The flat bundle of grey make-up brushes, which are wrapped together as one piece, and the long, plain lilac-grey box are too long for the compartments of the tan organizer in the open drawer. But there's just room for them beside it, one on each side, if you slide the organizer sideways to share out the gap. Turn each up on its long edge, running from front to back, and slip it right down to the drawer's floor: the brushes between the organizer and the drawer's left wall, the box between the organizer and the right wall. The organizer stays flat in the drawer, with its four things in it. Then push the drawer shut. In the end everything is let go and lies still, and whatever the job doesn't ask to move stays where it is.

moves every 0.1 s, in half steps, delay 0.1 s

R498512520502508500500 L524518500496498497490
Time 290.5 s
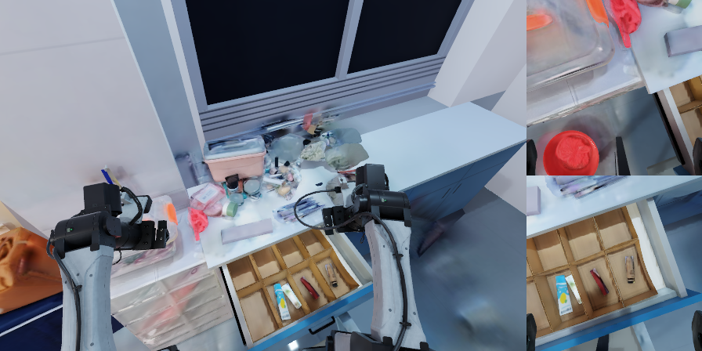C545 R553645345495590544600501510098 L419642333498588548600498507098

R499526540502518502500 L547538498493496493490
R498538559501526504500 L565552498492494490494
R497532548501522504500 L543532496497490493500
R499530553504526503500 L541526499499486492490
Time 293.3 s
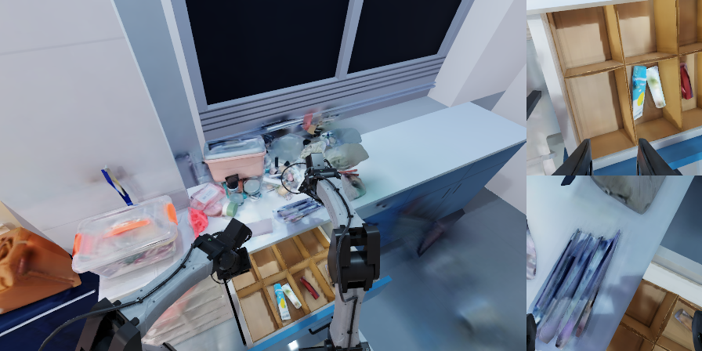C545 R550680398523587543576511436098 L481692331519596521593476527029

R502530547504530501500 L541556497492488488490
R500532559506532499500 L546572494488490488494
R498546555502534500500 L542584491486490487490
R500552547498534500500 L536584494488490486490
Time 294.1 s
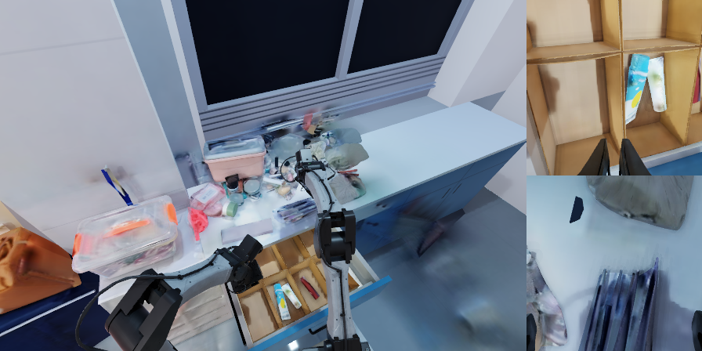C545 R550691416532585541557518420098 L489713329526595515588470537010

R503540515492522497500 L517556497496496491500
R502546511491520496500 L514554492493496495500
R504550491485514495500 L511542494495498495500
R504546480485510495500 L511532498
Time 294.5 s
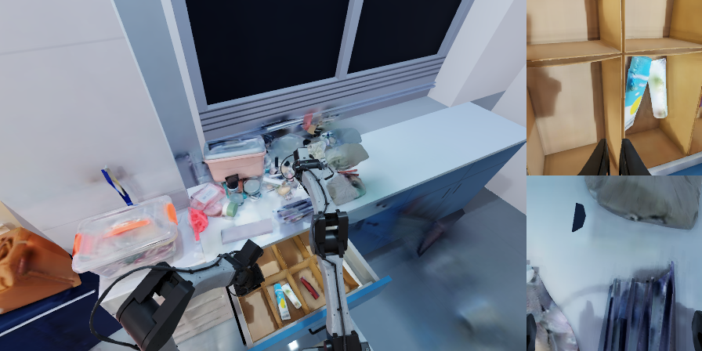C545 R550695422534585540550520415098 L490721329529595514586468539010

R504538476485506493500 L505530495
R503534482487506494500 L501530492
R503538484487504494500 L499528492
R503542484487504494500 L499528492
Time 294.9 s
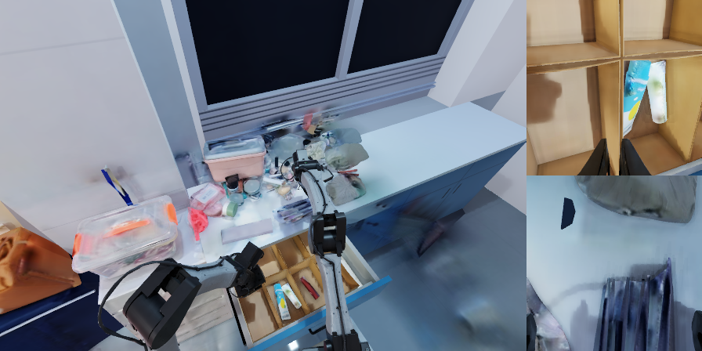C545 R550697421534586537548518414098 L491724330530594514586466538010

R503540482487504494500 L499528492
R503532484489504494500 L497524491
R503532484489502494500 L498518489
R503530484489502494500 L498514489
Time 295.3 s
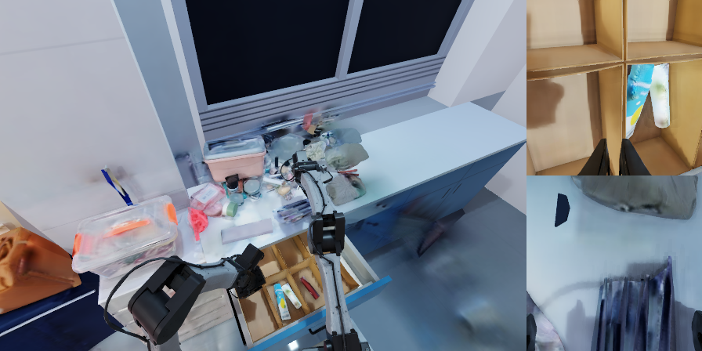C545 R550700421535587535548516414098 L492727330531594515586466538010

R502524486489502494500 L496512489493498503500
R502524486489502492500 L496512487493498503500
R502522486491502494500 L494512487493498503500
R503522482489502494500 L496512487493500503500
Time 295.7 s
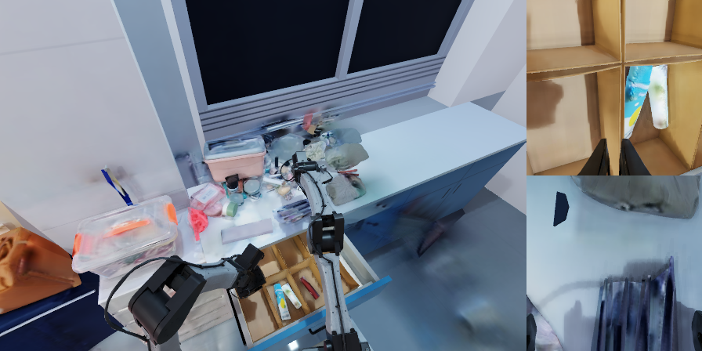C545 R550700421535587535548516414098 L492726330531594515586465539010

R501518482491502494500 L496512487493500503500
R503514484493502495500 L494512487493500503500
R502514486493502495500 L494512487493500503500
R502506490495502493500 L496512487493500503500
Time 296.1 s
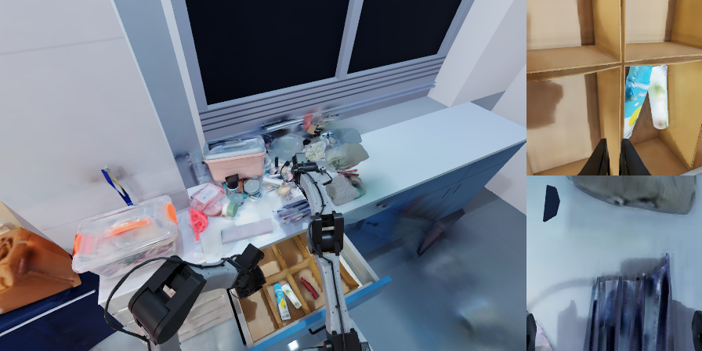C545 R550703420535588532548513413098 L492726330531594515586465539010

R501498492497502493500 L494512487493500503500
R501498492497502493500 L494512487493500503500
R502502490497502495500 L494512487493500503500
R500502490497502495500 L496512487493500503500
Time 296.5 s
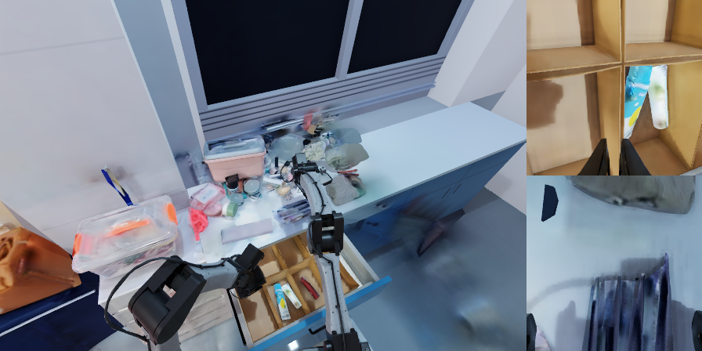C545 R550702420535588533548513413098 L492726330531594515586465539010

R500502490497502495500 L496512487493500503500
R501498492497502495500 L496512487493500503500
R501498492497502495500 L496510487495500503500
R501496492497502495500 L496510489
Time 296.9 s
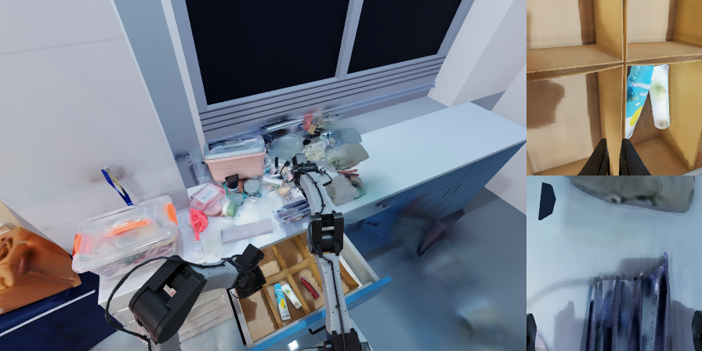C545 R550702421535588533548514413098 L492727330531594515586466539010

R500504490495502495500 L496510489
R500508488493502495500 L496508491
R500512488493502495500 L496508491
R501518486493502495500 L496508491
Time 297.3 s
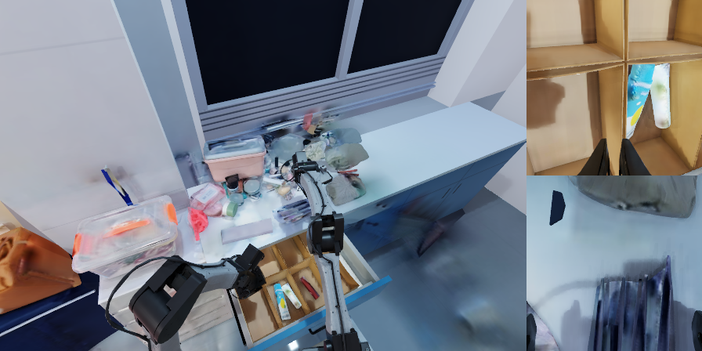C545 R550700421535587535548516413098 L492727330531594514586466539010

R501522484491502494500 L496508491
R501520484491502494500 L496508491
R499504492497502495500 L496508491
R499504492497502495500 L497506493
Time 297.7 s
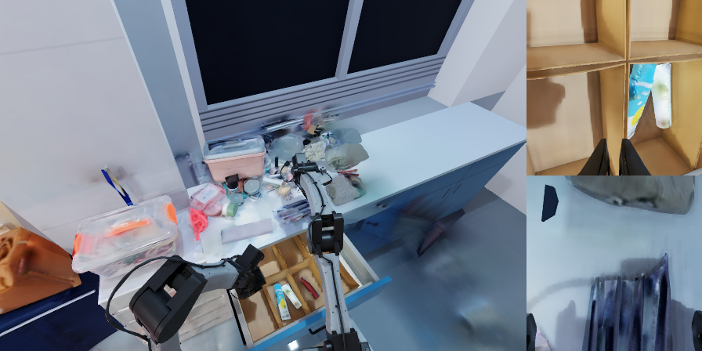C545 R550702420535588533548513413098 L491728329530594514586467539010

R499504492497502495500 L497504493
R499504492497502495500 L499502496
R499504492497502495500 L499502496
R501504492497502495500 L499502496
R502504490497502495500 L499502496
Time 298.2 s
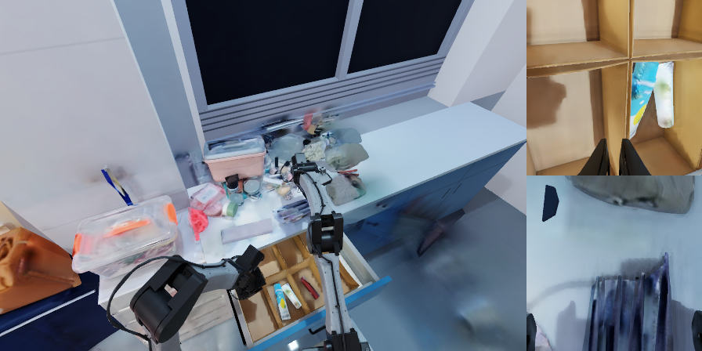C545 R550702420536587533547513413098 L492728329530594514586467539010

R504504491 L496502497
R503504492 L496502497
R502492498 L496502497
R502492500 L496502497
